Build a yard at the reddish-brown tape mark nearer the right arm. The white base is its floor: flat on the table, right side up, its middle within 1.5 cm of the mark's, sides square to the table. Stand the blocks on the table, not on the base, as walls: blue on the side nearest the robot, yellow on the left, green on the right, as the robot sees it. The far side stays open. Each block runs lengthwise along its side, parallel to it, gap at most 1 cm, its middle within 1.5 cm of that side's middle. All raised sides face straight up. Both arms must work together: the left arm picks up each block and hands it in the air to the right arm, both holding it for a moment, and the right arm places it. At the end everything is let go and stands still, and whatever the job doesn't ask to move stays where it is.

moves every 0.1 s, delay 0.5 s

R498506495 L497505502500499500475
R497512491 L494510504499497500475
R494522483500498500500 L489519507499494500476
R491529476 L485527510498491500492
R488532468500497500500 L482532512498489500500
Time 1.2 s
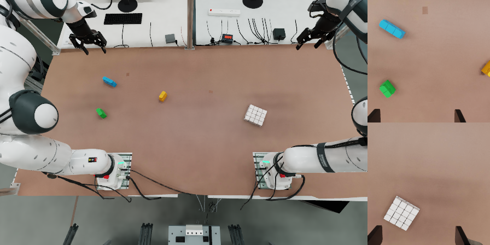C572 R653659395501600492600500507090e644595282 L386661395502599487600499507090e380598286

R487532463500496500500 L481535513498487499500
R487532461501496500500 L482535514498487499500
R488532461501496499500 L483534514499486499500
R488532461501496499500 L485533513499486498500
R489532462501496499500 L486532513499486498500
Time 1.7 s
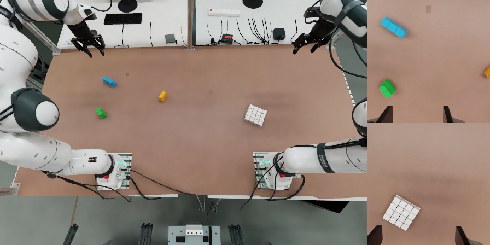C572 R652666392501599490600500508090e643595280 L383666397502599485599500512065e380599288

R490532463502496499500 L486532513498486497500
R490532464502496499500 L486532513498486497500
R490532463502496499500 L486532514499486497500
R490532463502495499500 L486532515499486497500
R490531464502495499500 L486531516499486497500
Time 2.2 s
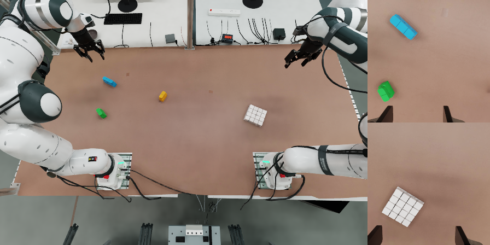C572 R648679382501599487599501511090e643593272 L375679401503598482596501527065e377601295

R490531464502495499500 L486531516499486497500
R490531465501495499500 L485530517499486497500
R491530465501496499500 L485530519499486497500
R491530466502496499500 L485530520499486497500
R491530467502496499500 L485530520499486497500
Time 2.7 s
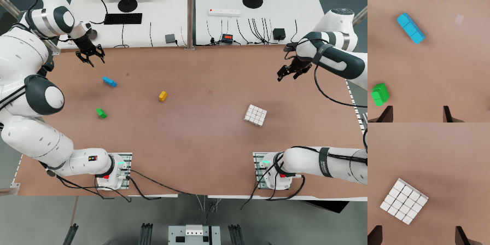C572 R644693371501599486599501515090e642592265 L368692405507598480591501541065e375605301

R490531467502496499500 L485530520499487497500
R490530467502496499500 L485530521499487497500
R490531467502496499500 L485530521499486497500
R490530467502496499500 L485531521499486497500
R490530468502496500500 L484531521499486497500
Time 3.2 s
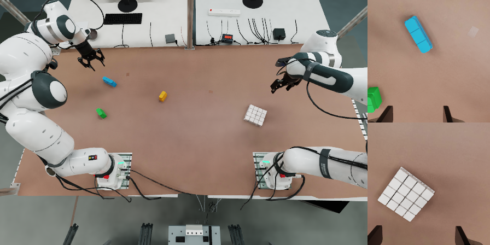C572 R640707360502599485598501518090e642592260 L361705408512597479584501555065e372610308

R490530469502496500500 L484532521499486497500
R490531470502497500500 L485532521500486497500
R489532470502497500500 L485532521500486497500
R489533472502497500500 L485532520500486497500
R489535473501497500500 L485532519499486497500
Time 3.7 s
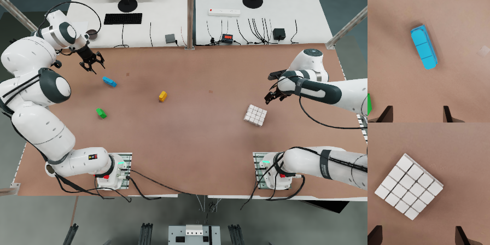C572 R637721349503599483597500523090e641592258 L355718412517596478574502567065e368617316

R491525482 L490522517500489498500
R492526486 L492520516500490498500
R493525491 L494518515501491498500
R493526492500500500500 L495517514501491498500
R494520493 L496512512501493498500
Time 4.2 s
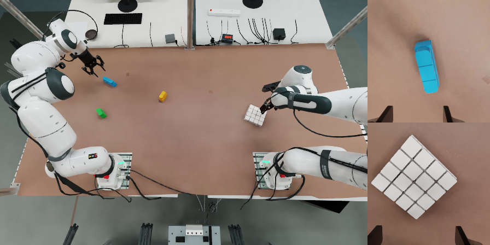C572 R634734339505599484596500528090e641592258 L349731416523595479563501577065e364625322

R495518495 L497511510501494498500
R495516498 L499510509501494498500
R496515498501500499500 L500510508501494498500
R497514498 L500509508501495499500
R497513498 L500508507501495499500
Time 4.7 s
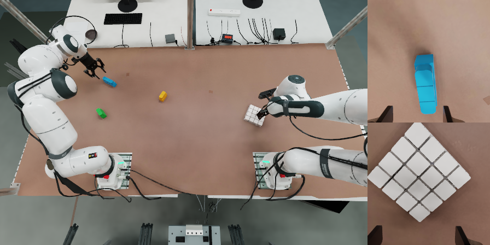C572 R633743334505599484595500530090e640592263 L346740419526595481555502583065e362631326

R498512498 L500507507501495499500
R499511498 L501507507501495498500
R499511498500499499500 L500507506501495498500
R500508498 L500505506501496499500
R500505499 L500502506501497499500
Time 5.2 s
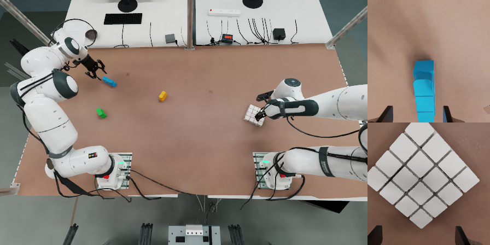C572 R632749333504598483595501530090e640593269 L345744420528594482552501586065e361634327

R500502500 L500500506501497499500
L500499506501497499500
L500498507501497499500
L500498507
L500499506
